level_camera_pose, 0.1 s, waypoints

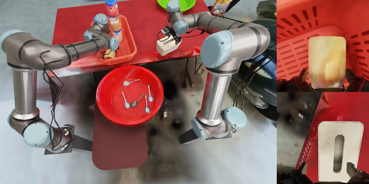R 258 804 835, 22 97 14, -53 0 85, 88. L -239 890 801, 0 100 3, -100 0 8, 88. Camera 928, -1 90 44, 100 1 0
R565701459522597514447500585088 L440722450500600503400500508088

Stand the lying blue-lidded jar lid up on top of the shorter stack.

L440724450500600504400500508088
